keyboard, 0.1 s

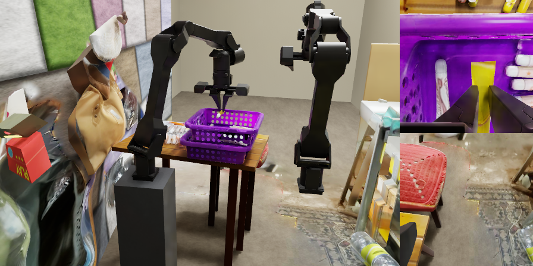R 361 187 1227, 12 67 73, 99 0 -17, 86. L 78 331 1245, 3 100 9, 96 0 -27, 6. Camera 456, 0 32 95, 100 0 0

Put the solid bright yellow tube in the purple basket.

L> f13 w1 x6
